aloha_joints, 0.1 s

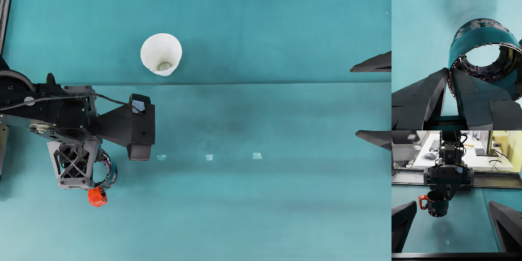R joints -3 -54 68 -3 -14 0, 0 -176 309, 1 100 1, 100 -1 5, 68. L joints -1 -6 37 0 59 -5, -6 192 94, 0 4 -100, -100 -5 0, 3. Camera -136 6 679, 26 1 -96, 0 -100 -1
[-0.011, -0.105, 0.650, -0.007, 1.031, -0.079, 0.04, -0.051, -0.947, 1.182, -0.044, -0.238, -0.002, 1.00]

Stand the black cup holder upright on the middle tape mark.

[0.027, -0.023, 0.488, -0.004, 1.094, -0.037, 0.00, -0.051, -0.947, 1.182, -0.044, -0.238, -0.002, 1.00]
